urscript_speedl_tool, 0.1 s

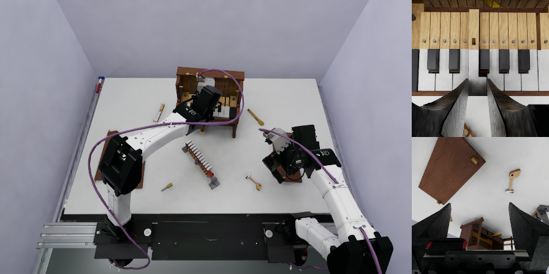R 290 825 371, -20 87 44, -76 14 -63, 93. L 5 791 595, 8 57 82, 100 -1 -10, 21. Camera 971, 1 86 51, 100 -1 0

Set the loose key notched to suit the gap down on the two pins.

speedl(in_tool([0.000, 0.000, 0.000, 0.00, 0.00, 0.00]), a=5) # right
rq_move(0) # right
speedl(in_tool([0.013, 0.002, -0.001, 0.00, 0.00, 0.00]), a=5) # left
rq_move(255) # left
